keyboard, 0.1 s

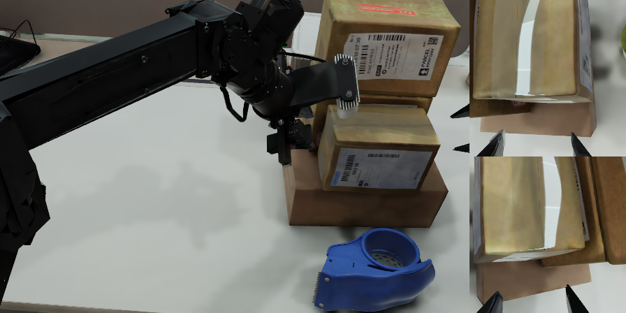R 334 429 515, -61 66 44, 1 -55 83, 45. L 116 434 518, 58 76 30, 0 36 -93, 48. Camera 623, 2 69 73, 100 -3 0

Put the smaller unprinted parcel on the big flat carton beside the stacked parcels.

R> d8 r13 s7 z40 L> a8 r14 s4 z39
